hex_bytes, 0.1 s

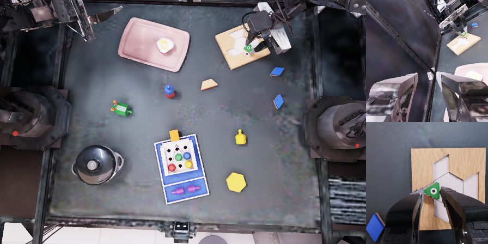R 214 660 344, -46 87 -17, -40 -4 91, 21. L -171 507 392, 91 22 35, 16 60 -78, 29. Camera 708, 0 99 15, 100 0 0

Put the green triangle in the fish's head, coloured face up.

8008017FA80080280ED7C80080080080080080092E
